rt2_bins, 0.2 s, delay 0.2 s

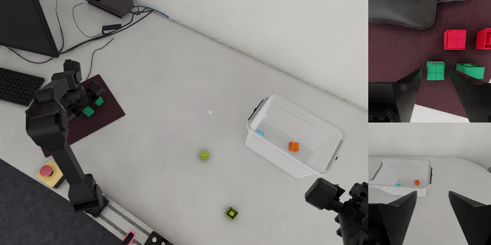R 351 -302 329, 77 -2 -63, -2 -100 0, 53. L 269 582 37, 3 18 -98, 99 -12 1, 48. Camera 53 -29 935, 37 23 -90, 53 -85 0

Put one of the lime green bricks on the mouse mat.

0 128 128 128 128 128 128 97 128 128 137 128 128 128 95
